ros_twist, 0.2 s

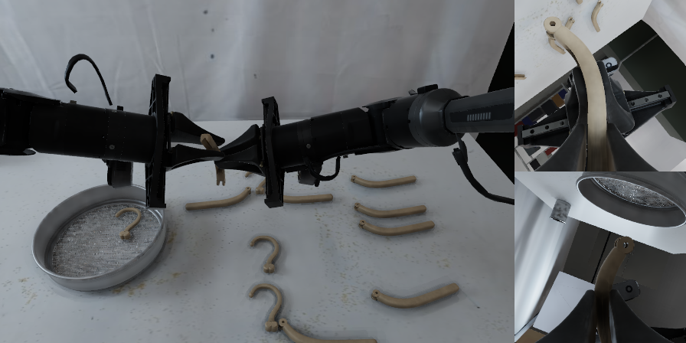R 397 22 181, 13 94 -32, -93 1 -37, 12. L 374 38 216, 29 -88 -38, 79 0 61, 12. Camera 2 -16 485, 77 -1 -64, -2 -100 -1

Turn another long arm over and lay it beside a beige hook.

right_twist: {linear: {x: 0.001, y: 0.000, z: -0.005}, angular: {x: -0.03, y: -0.03, z: 0.00}}
right_gripper: {position: 0.000}
left_twist: {linear: {x: -0.001, y: -0.002, z: 0.000}, angular: {x: 0.01, y: 0.01, z: 0.00}}
left_gripper: {position: 0.000}
